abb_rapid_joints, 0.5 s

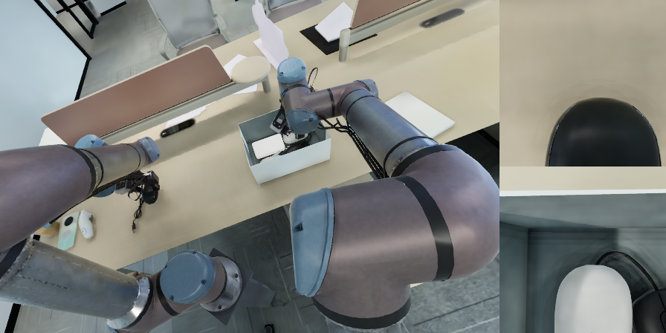R joints 125 -43 65 -123 -89 -99, 597 294 329, 14 14 -98, -70 -68 -20, 69. L joints 146 -82 126 -134 -90 12, 142 732 306, 0 0 -100, -69 72 0, 61. Camera 88 -1 1012, 35 45 -82, 49 -84 -25
T_ROB_R: MoveAbsJ [124.8,-43.4,65.1,-122.9,-88.5,-98.8], vmax, fine, tool0;
T_ROB_R: g_MoveTo 69.2;
T_ROB_L: MoveAbsJ [145.6,-81.5,125.6,-133.8,-89.7,12.2], vmax, fine, tool0;
T_ROB_L: g_MoveTo 60.8;

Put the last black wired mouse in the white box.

T_ROB_R: MoveAbsJ [124.8,-45.5,62.4,-118.4,-88.6,-98.7], vmax, fine, tool0;
T_ROB_R: g_MoveTo 69.5;
T_ROB_L: MoveAbsJ [145.5,-81.5,125.6,-134.0,-89.7,12.2], vmax, fine, tool0;
T_ROB_L: g_MoveTo 20.6;
